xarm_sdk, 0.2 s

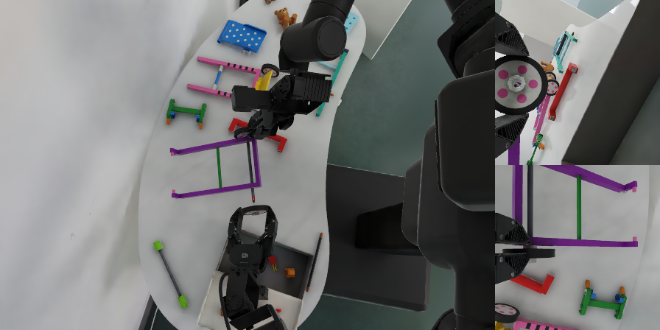R 378 -130 160, 38 12 -92, 30 -95 0, 12. L 328 69 125, 6 -91 -42, 92 21 -32, 72. Camera 329 160 963, 5 -23 -97, -98 -21 0
right.set_servo_cartesian([378.1, -129.9, 159.9, 179.9, -23.5, 17.6])
right.set_gripper_position(95)
left.set_servo_cartesian([328.0, 69.4, 124.7, -142.5, 57.9, 135.9])
left.set_gripper_position(565)

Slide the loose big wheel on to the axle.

right.set_servo_cartesian([378.2, -129.9, 159.9, 179.9, -23.5, 17.6])
right.set_gripper_position(0)
left.set_servo_cartesian([329.3, 67.3, 126.1, -136.4, 56.6, 140.6])
left.set_gripper_position(238)
